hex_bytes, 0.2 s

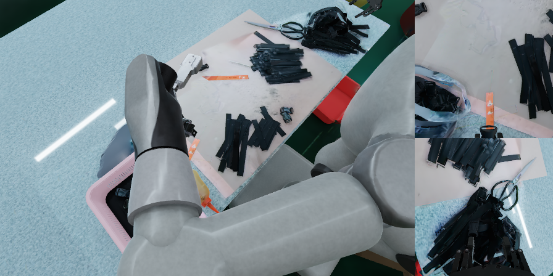R 547 623 786, -58 81 6, -42 -37 83, 45. L -75 653 303, 12 99 8, 92 -8 -39, 27. Camera 795, 0 92 39, 100 0 0

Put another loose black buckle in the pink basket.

8008008008008008005645596CC7548187426B8D96
